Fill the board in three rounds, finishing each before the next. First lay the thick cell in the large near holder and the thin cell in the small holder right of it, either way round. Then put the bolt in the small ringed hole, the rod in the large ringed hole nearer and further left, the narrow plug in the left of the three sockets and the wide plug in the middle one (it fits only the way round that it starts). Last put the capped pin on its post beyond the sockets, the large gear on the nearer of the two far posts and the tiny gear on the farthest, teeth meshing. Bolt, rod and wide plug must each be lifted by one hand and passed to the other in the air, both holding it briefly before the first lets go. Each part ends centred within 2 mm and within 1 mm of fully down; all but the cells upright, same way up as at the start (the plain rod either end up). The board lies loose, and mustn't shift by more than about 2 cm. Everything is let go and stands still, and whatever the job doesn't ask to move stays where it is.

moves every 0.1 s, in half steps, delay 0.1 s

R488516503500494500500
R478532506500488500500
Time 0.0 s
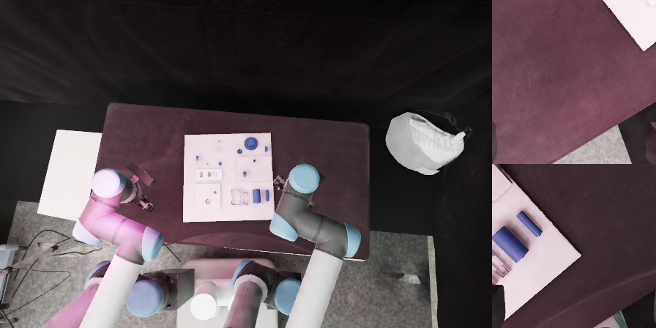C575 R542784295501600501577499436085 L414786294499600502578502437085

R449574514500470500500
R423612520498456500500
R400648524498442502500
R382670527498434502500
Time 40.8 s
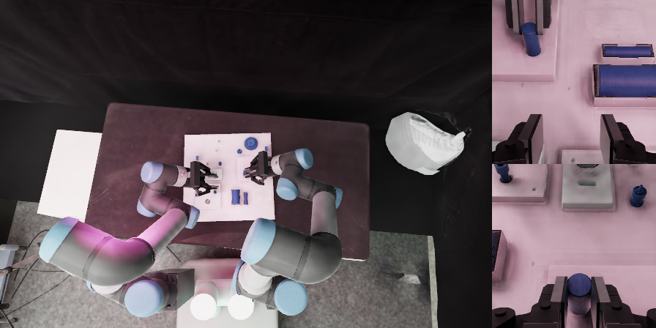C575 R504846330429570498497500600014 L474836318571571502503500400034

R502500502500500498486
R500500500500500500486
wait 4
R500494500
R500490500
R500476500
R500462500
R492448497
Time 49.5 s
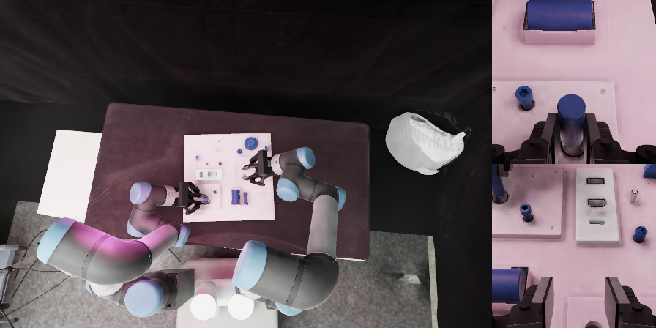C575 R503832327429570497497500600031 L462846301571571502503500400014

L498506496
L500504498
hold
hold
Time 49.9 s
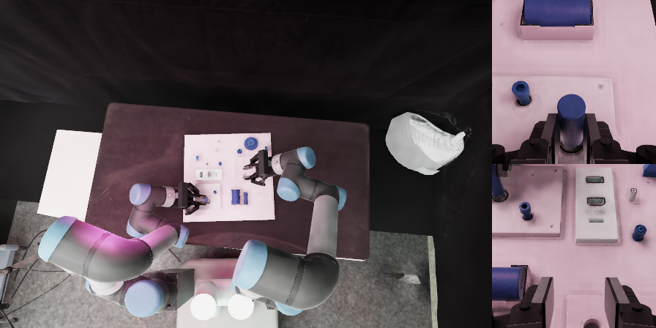C575 R503832327429570497497500600031 L462847301571571502503500400014

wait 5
L500502500
L500504500
L500508500
L500508500
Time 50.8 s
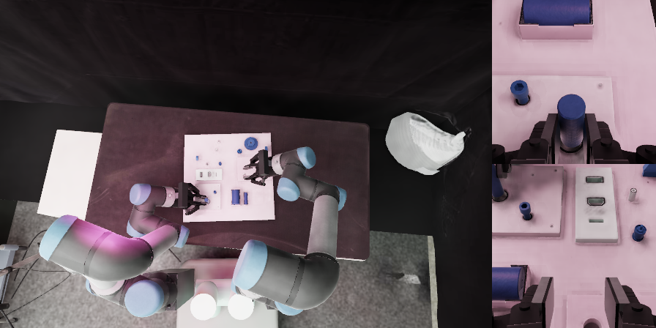C575 R503832327429570497497500600031 L462847301571571502503500400014

L500510500
L500508500
L500508500
L500508500
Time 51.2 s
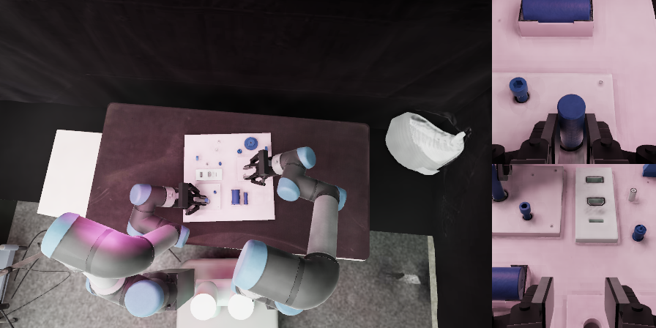C575 R503832327429570497497500600031 L462848301571571502503500400014

L500508500
L500506500
L500506500
L500504500
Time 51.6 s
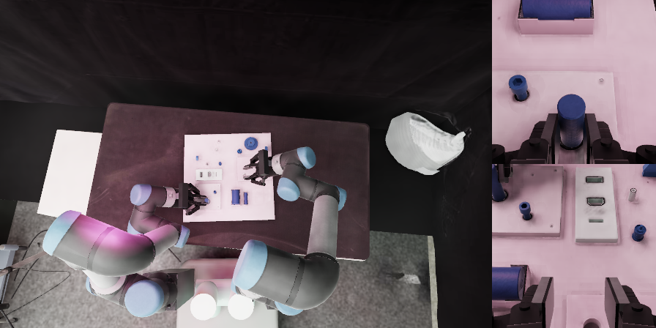C575 R503832327429570497497500600031 L462849301571570502503500400014

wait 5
L500502500
hold
L500504500
L500504500
L500504500
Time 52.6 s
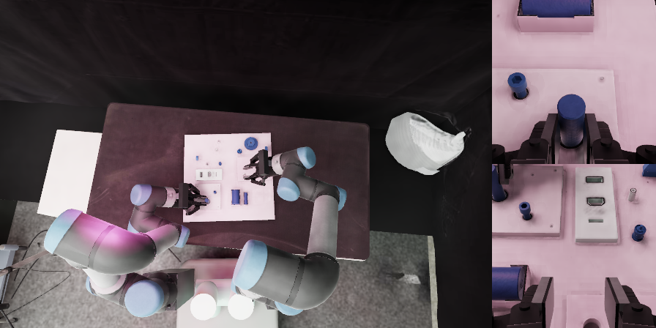C575 R503832327429570497497500600031 L462850301571571502503500400014

L500504500498500500514
L500504500498500500512
L500502500498500500512
L500500500500500500512
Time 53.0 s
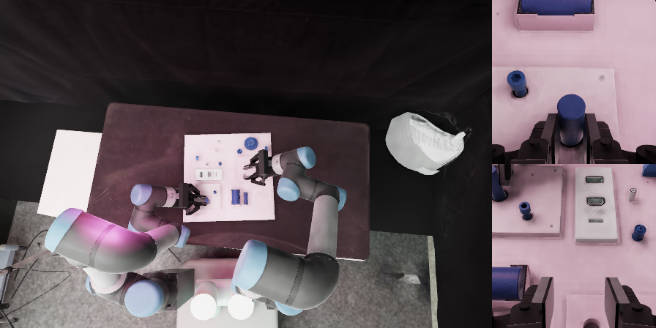C575 R503832327429570497497500600031 L462850301571571502503500400017

R509504509 L496494500500500500506
R519506517 L490488501
R545512541 L478476502
R569518561 L468464503
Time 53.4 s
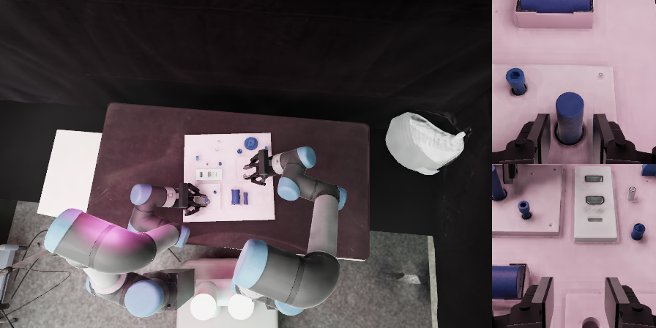C575 R504832328429570497497500600031 L461850301571571502503499400026

R591524579 L465462517496488504500
R604528592 L464462531491476511500
R612532601 L472470554483456517500
R617534605 L478478574476440526500
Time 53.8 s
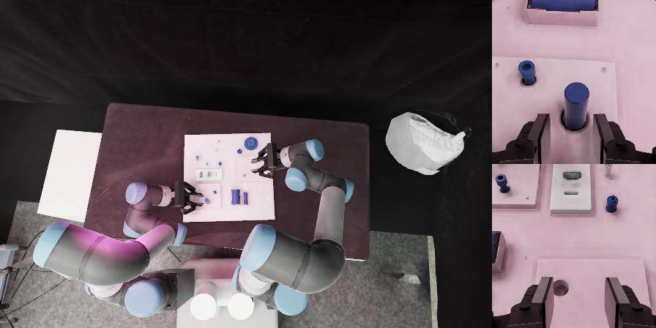C575 R513835336429570497497500600031 L458846302569572503507497400026

R614538603 L483486588470428530500
R610542602 L488490597469420535500
R594552595 L490492601467416535500
R577560588 L490492605467414537500
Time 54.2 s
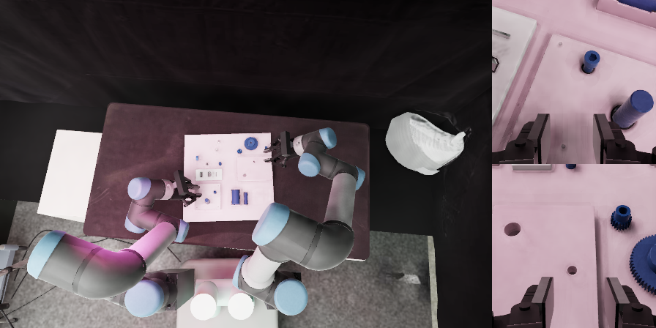C575 R526839348429570497497500600031 L455845312558581511535488407026

R556556570 L490492605467414537500
R540550555 L492492605467414537500
R527534536 L492492605467412537500
R518522523 L492490603467412537500
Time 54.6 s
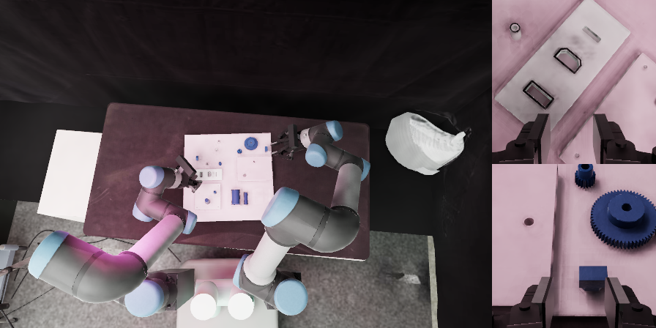C575 R533846357429570497497500600031 L454845324539591515568483428026

R511512513 L492492603465412537500
R509506507 L492492601465414537500
R506504504 L492494599465416537500
R506502502 L492494597467418537500
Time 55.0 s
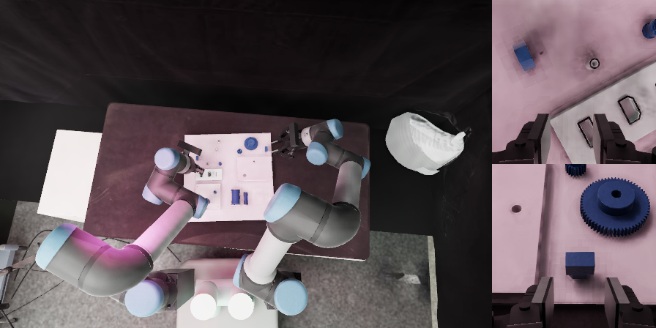C575 R534848359429570497497500600031 L453845336519597511591487460026

R504500502 L494494581472432530500
L495496567478444526500
L497496544485462517500
L498496528493478511500
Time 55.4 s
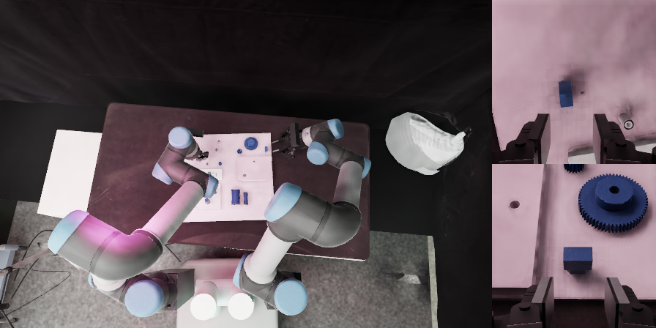C575 R535848359429570497497500600031 L452844346504600502599496490026

L499498516496488506500
L501498508498494502500
L500498504
L500498504
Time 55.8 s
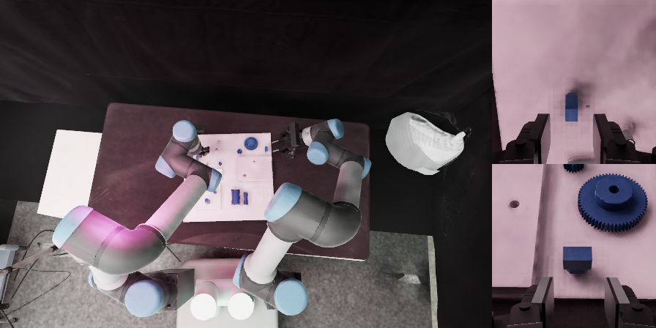C575 R535848359429570497497500600031 L452844349500600499600500497026

hold
hold
hold
hold
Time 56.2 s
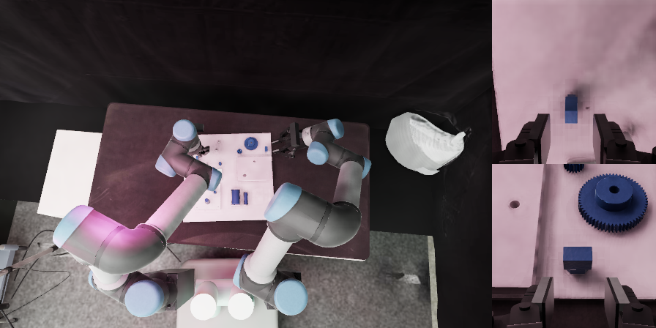C575 R535848359429570497497500600031 L452844349500600499600500498026

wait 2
L500508498
L500516498
L500530498
L500544498
L500546496
L500544496
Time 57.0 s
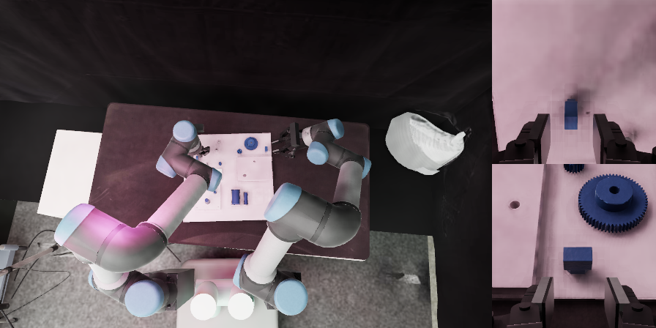C575 R535848359429570497497500600031 L452847349500600500600500498026

L500534496
L500524496
L500516496
L500510496
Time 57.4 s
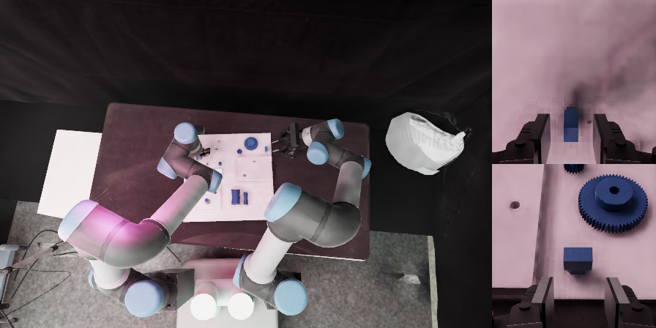C575 R535848359429570497497500600031 L452851349500600500600500498026

L500506498
L500504498
hold
hold
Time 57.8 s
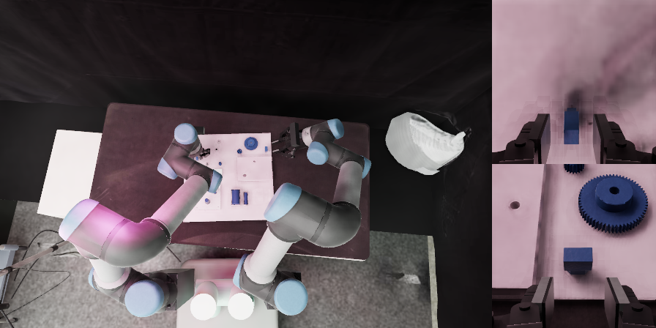C575 R535848359429570497497500600031 L452852349500600500600500498026

hold
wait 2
L500500500500500500474
L500500500500500500474
L500500500500500500474
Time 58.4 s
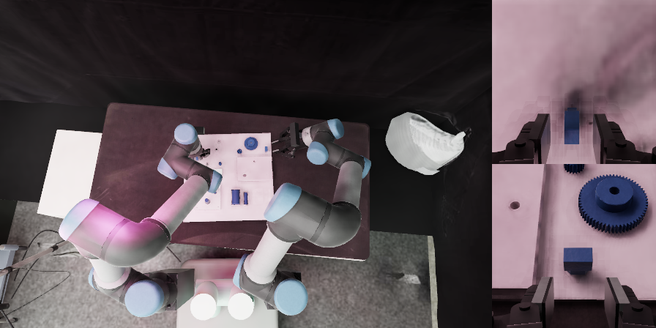C575 R535848359429570497497500600031 L452852349500600499600500498026

hold
L500500500500500500488
L500500500500500500492
L500500500500500500492
